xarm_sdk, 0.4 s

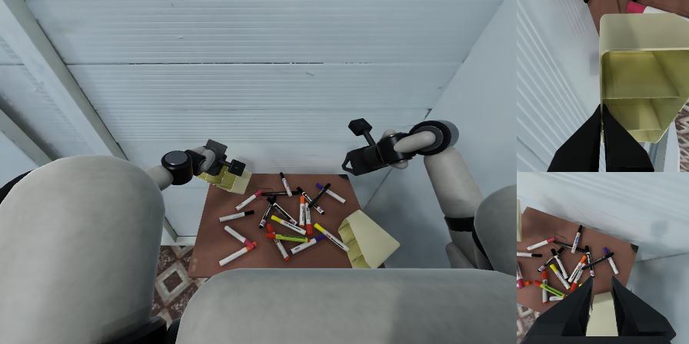R 492 -216 228, 54 20 -82, 34 -94 0, 30. L 576 192 171, 65 -15 -75, -66 38 -65, 2. Base. Camera 63 58 641, 70 0 -72, 0 -100 0
right.set_servo_cartesian([491.6, -215.7, 227.8, -180.0, -34.7, 20.0])
right.set_gripper_position(283)
left.set_servo_cartesian([576.3, 191.7, 170.6, -139.3, 8.4, -112.6])
left.set_gripper_position(19)
base.move(0.0, 0.0, 0.0)

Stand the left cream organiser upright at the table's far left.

right.set_servo_cartesian([491.6, -215.6, 227.8, -179.9, -34.8, 20.0])
right.set_gripper_position(286)
left.set_servo_cartesian([582.4, 185.6, 159.9, -146.1, 17.8, -126.3])
left.set_gripper_position(0)
base.move(-0.1, -0.2, 0.0)
